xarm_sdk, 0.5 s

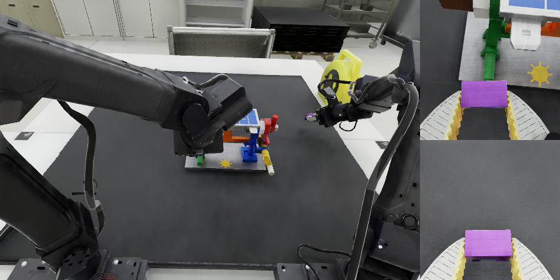R 541 -348 55, 64 43 -63, 56 -83 1, 27. L 257 63 155, 66 5 -75, 10 -99 3, 27. Camera -155 38 522, 76 -1 -65, 2 -100 4
right.set_servo_cartesian([541.3, -348.3, 55.4, 178.8, -50.6, 35.0])
right.set_gripper_position(262)
left.set_servo_cartesian([257.0, 62.7, 154.6, 177.5, -41.7, 7.7])
left.set_gripper_position(264)

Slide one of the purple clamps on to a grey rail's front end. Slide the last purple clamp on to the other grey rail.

right.set_gripper_position(0)
left.set_servo_cartesian([268.6, 38.7, 171.1, 179.7, -41.1, 1.0])
left.set_gripper_position(0)
